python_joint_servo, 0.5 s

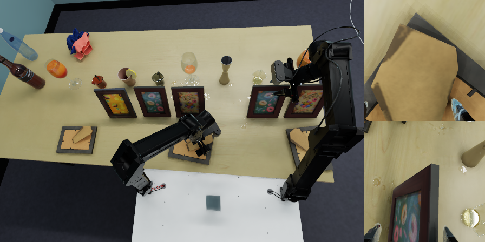R joints -5 116 119 -95 -39 -96, 382 -227 200, 2 64 -77, 100 0 2, 51. L joints -47 98 65 -53 1 15, 210 71 26, 3 -6 -100, -88 -47 0, 78. Camera -14 11 943, 33 14 -93, 5 -99 -13
right.servo_j([-0.081, 2.017, 2.079, -1.655, -0.687, -1.683])
right.gripper.move(0.051)
left.servo_j([-0.819, 1.717, 1.142, -0.921, 0.015, 0.255])
left.gripper.move(0.078)

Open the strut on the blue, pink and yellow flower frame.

right.servo_j([-0.088, 1.990, 2.128, -1.638, -0.735, -1.693])
left.servo_j([-0.817, 1.720, 1.135, -0.911, 0.018, 0.247])
